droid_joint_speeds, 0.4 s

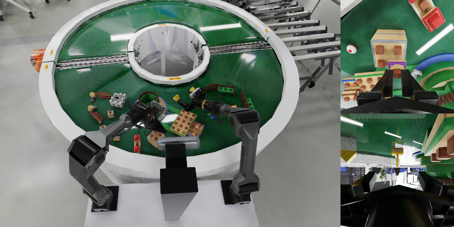R joints 6 125 -69 -61 -41 38, 506 -110 71, 65 66 -38, -71 70 -1, 85. L joints -38 99 -71 -2 53 3, 296 71 104, 20 -16 -97, 63 78 0, 12. Camera -181 28 920, 57 -4 -82, -5 -100 1

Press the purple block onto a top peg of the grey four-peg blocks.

[0.00, 0.00, 0.00, 0.00, 0.00, 0.00, 0.00, 0.00, -0.01, 0.01, 0.00, 0.00, 0.00, 1.00]
